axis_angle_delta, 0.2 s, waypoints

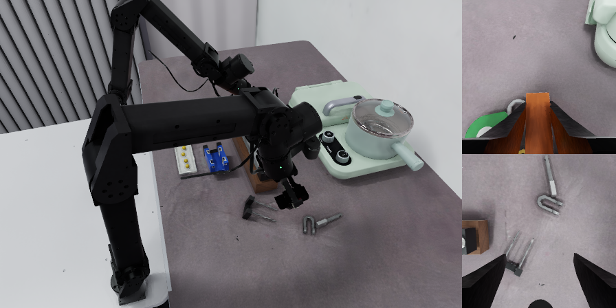R 358 -242 139, 26 -1 -97, -1 -100 1, 73. L 456 232 48, 69 24 -69, 32 -95 -1, 26. Camera 136 -619 687, 19 68 -71, 96 -27 -1

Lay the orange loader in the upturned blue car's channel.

right rotation: -0.88 0.46 0.07 0.1; gripper: 7.2
left position: -1.4 0.0 2.0; rotation: -0.62 0.71 0.34 13.0; gripper: 1.4
